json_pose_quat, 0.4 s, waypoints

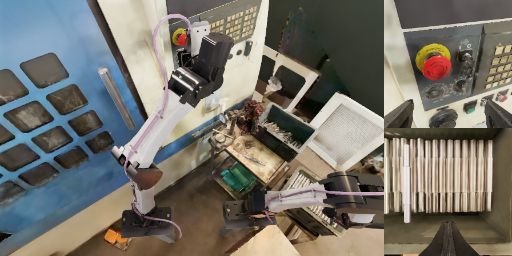R -22 -600 101, 28 -31 -91, -74 -67 0, 0. L 386 -19 688, 97 17 -17, 18 -98 0, 66. Camera -145 14 1046, 56 -2 -83, -8 -100 -3
{"right": {"position": [-0.022, -0.600, 0.101], "rotation": [0.088, 0.894, -0.395, 0.195], "gripper": 0.000}, "left": {"position": [0.386, -0.019, 0.688], "rotation": [0.057, -0.763, -0.067, -0.640], "gripper": 0.066}}

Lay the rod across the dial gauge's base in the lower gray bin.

{"right": {"position": [0.051, -0.542, 0.100], "rotation": [0.084, 0.941, -0.242, 0.221]}, "left": {"rotation": [0.057, -0.764, -0.067, -0.640]}}
